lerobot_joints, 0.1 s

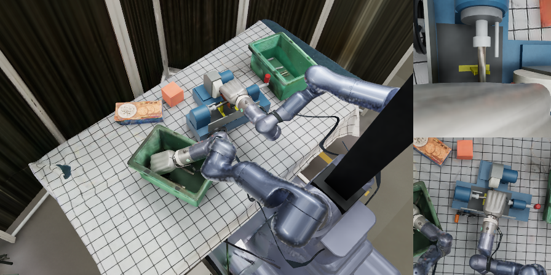R joints 91 -109 25 -67 15 88 -70, 515 -67 112, 26 13 -96, 96 -17 24, 8, tips -10 98 110, -28 109 139, -27 72 89, -41 85 76, -54 84 63. L joints -81 -107 -8 -46 -49 70 38, 493 269 7, 30 -31 -90, 60 80 -7, 10, tips -1 102 106, 17 116 133, 22 85 85, 38 88 75, 62 88 84. Camera -26 490 1081, 41 -34 -85, -63 -77 0
{"right_j1.pos": 91.4, "right_j2.pos": -108.6, "right_j3.pos": 25.2, "right_j4.pos": -67.0, "right_j5.pos": 14.5, "right_j6.pos": 88.0, "right_j7.pos": -70.4, "right_grip.pos": 8, "right_thumb_x.pos": -10.2, "right_thumb_y.pos": 98.2, "right_thumb_z.pos": 110.0, "right_index_x.pos": -27.7, "right_index_y.pos": 108.5, "right_index_z.pos": 139.1, "right_middle_x.pos": -27.2, "right_middle_y.pos": 71.7, "right_middle_z.pos": 88.6, "right_ring_x.pos": -41.1, "right_ring_y.pos": 84.5, "right_ring_z.pos": 76.3, "right_little_x.pos": -54.3, "right_little_y.pos": 83.9, "right_little_z.pos": 62.7, "left_j1.pos": -80.9, "left_j2.pos": -107.3, "left_j3.pos": -7.8, "left_j4.pos": -46.4, "left_j5.pos": -49.1, "left_j6.pos": 69.6, "left_j7.pos": 38.0, "left_grip.pos": 10, "left_thumb_x.pos": -0.7, "left_thumb_y.pos": 101.6, "left_thumb_z.pos": 105.7, "left_index_x.pos": 17.3, "left_index_y.pos": 116.3, "left_index_z.pos": 133.3, "left_middle_x.pos": 22.0, "left_middle_y.pos": 85.1, "left_middle_z.pos": 84.8, "left_ring_x.pos": 37.6, "left_ring_y.pos": 88.2, "left_ring_z.pos": 75.0, "left_little_x.pos": 62.1, "left_little_y.pos": 88.0, "left_little_z.pos": 84.3}

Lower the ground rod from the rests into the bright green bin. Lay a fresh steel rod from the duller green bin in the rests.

{"right_j1.pos": 91.4, "right_j2.pos": -108.6, "right_j3.pos": 25.2, "right_j4.pos": -67.0, "right_j5.pos": 14.5, "right_j6.pos": 88.0, "right_j7.pos": -70.4, "right_grip.pos": 0, "right_thumb_x.pos": -10.4, "right_thumb_y.pos": 98.0, "right_thumb_z.pos": 110.6, "right_index_x.pos": -27.8, "right_index_y.pos": 109.1, "right_index_z.pos": 139.4, "right_middle_x.pos": -27.2, "right_middle_y.pos": 71.7, "right_middle_z.pos": 88.6, "right_ring_x.pos": -41.0, "right_ring_y.pos": 84.5, "right_ring_z.pos": 76.3, "right_little_x.pos": -54.3, "right_little_y.pos": 83.9, "right_little_z.pos": 62.8, "left_j1.pos": -80.9, "left_j2.pos": -107.3, "left_j3.pos": -7.8, "left_j4.pos": -46.3, "left_j5.pos": -49.1, "left_j6.pos": 69.6, "left_j7.pos": 38.1, "left_grip.pos": 0, "left_thumb_x.pos": -0.7, "left_thumb_y.pos": 101.6, "left_thumb_z.pos": 105.7, "left_index_x.pos": 17.3, "left_index_y.pos": 116.3, "left_index_z.pos": 133.3, "left_middle_x.pos": 21.9, "left_middle_y.pos": 85.1, "left_middle_z.pos": 84.8, "left_ring_x.pos": 37.6, "left_ring_y.pos": 88.2, "left_ring_z.pos": 74.9, "left_little_x.pos": 62.1, "left_little_y.pos": 88.0, "left_little_z.pos": 84.4}
